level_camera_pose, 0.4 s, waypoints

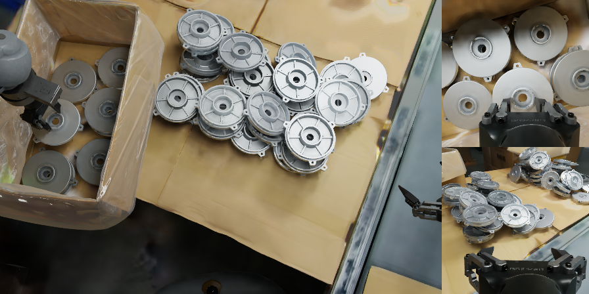R 412 972 222, -40 57 72, 88 0 48, 102. L -392 1063 373, -1 100 -1, -39 -1 -92, 42. Camera 1140, 0 96 28, 100 0 0
R603743306460557572588500548102 L402766343499600499461499408042

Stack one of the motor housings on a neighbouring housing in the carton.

L405760361500600500461500408028
